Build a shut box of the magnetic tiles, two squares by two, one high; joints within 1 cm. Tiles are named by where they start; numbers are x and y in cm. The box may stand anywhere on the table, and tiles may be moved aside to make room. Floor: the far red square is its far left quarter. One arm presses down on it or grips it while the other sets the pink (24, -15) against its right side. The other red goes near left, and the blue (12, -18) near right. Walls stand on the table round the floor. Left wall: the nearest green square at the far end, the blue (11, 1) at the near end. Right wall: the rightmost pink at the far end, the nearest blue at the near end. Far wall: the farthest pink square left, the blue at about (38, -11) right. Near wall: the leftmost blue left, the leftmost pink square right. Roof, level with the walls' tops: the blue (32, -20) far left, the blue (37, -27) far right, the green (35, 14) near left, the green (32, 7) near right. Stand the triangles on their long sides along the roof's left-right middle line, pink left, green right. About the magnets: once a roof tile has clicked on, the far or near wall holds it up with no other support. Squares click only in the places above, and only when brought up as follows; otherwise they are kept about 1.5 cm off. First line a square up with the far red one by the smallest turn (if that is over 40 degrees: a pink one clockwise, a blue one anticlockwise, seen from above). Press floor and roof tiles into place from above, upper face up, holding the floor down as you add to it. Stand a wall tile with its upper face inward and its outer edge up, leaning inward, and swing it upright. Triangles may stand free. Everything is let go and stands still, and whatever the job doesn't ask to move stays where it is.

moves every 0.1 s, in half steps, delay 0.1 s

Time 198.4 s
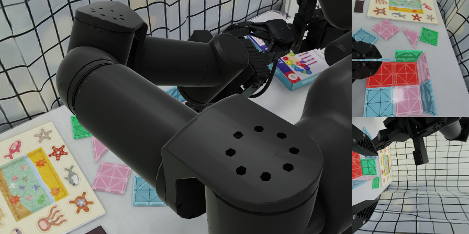C550 R524671443405500468468500595088e628644394 L497695403449585507576542549006e471599354

L497514497498498505494
L499516496498498505494
L500518494496498506494e523496515
L500512494e518488514
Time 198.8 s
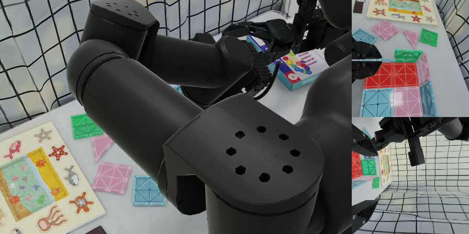C550 R524671443405500468468500595088e628644394 L497697404446584505574545550006e473598356

hold
hold
hold
hold
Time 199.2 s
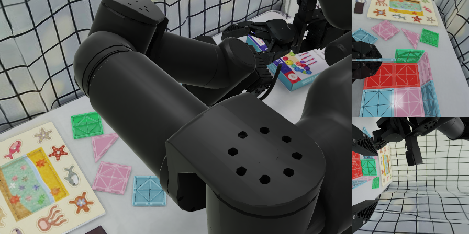C550 R524671443405500468468500595088e628644394 L497698403444583504573547549006e476597357

L503508497498502501494
L503512497
L498516494
L492516495
L490514495
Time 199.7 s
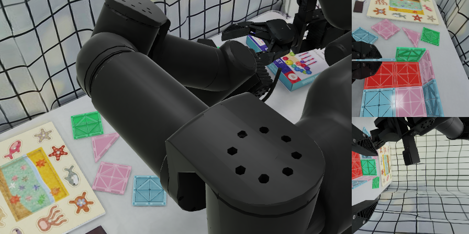C550 R524671443405500468468500595088e628644394 L497700403444583504574547549006e476598358

L492510497
L495510498
L495514498
L497514497
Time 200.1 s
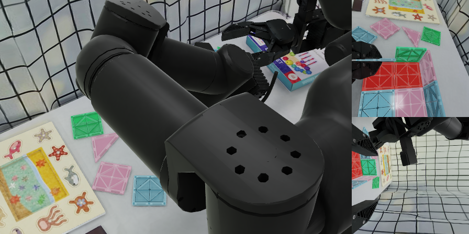C550 R524671443405500468468500595088e628644394 L495702402444583504574547549006e476599357

L499512498
L500508500
L500504500
L501504497
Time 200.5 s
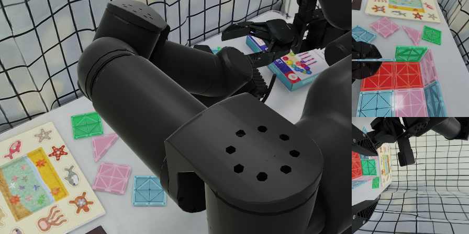C550 R524671443405500468468500595088e628644394 L495703402444583504573547549006e476599357

L501504497
L501504497
L501504497
L501504497
L501504497
L497500497505502490494
L494498496512502480494
L491496493516500475494
L491496493516500475494
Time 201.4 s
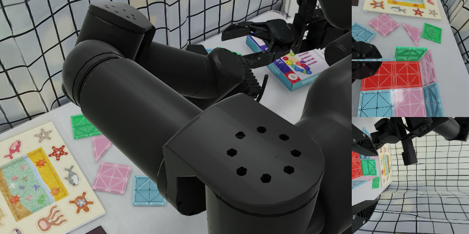C550 R524671443405500468468500595088e628644394 L494703402449586508577541550006e472598355

L490498491514500475494
L490498491514500475494
L490500491514500475494
L490500491514500475494
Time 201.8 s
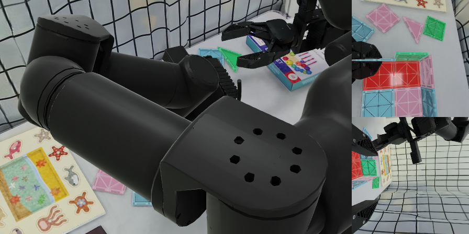C550 R524671443405500468468500595088e628644394 L492702401467592519583519553006e459595344

L495500491508500486494
L495502491508500486494
L494502490512500480494
L495500491506500489494e477508462
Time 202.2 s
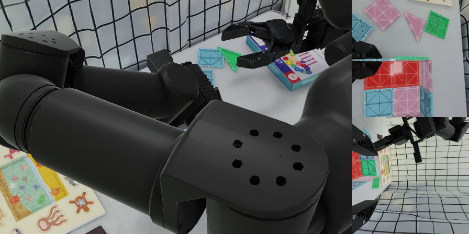C550 R524671443405500468468500595088e628644394 L490702400479594527584503554006e452595336

L500500494e496510491
L506500498
L504502499
hold
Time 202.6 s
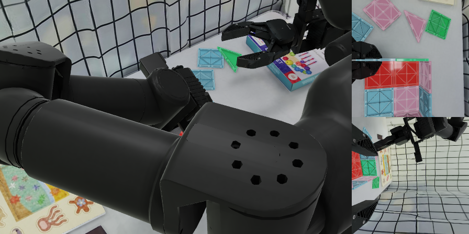C550 R524671443405500468468500595088e629644394 L490702400481594528584501554006e450595332

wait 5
R499500481512498493460 L504500499498500501516
R501500463524496484460 L504500499498500501516
R503502447529494480460 L506484493500506500514
R504504443528494478468 L507464491502510499506
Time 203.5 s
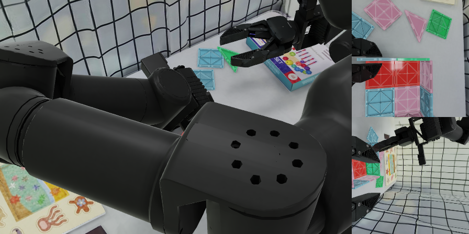C550 R524670440406510469468491594056e634642394 L490702399481594528585501553017e450595332

R503504441528494478480 L503462492506524498500
R503502441529494480489 L502472493507534497500
R504502443529494480500 L492482486506536498540
R504502445529494480500 L492486484506538498540
